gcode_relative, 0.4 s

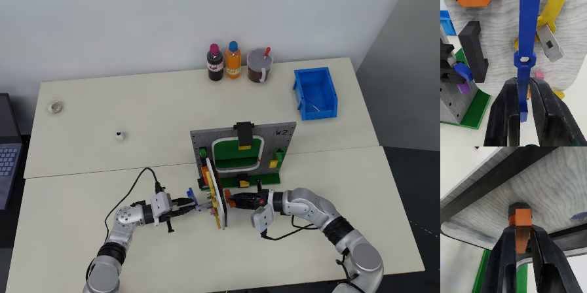R 327 -14 187, 20 93 -30, 60 13 79, 11. L 339 94 152, 21 -95 -23, -98 -21 -4, 10. Camera 79 22 1017, 44 -2 -90, -8 -100 -2

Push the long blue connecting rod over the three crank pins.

T1 G91 G1 X0.0 Y0.0 Z0.0 A0.0 B0.0 C0.0 S0.0
T2 G91 G1 X1.5 Y-8.9 Z-5.0 A0.2 B1.8 C-0.3 S0.0
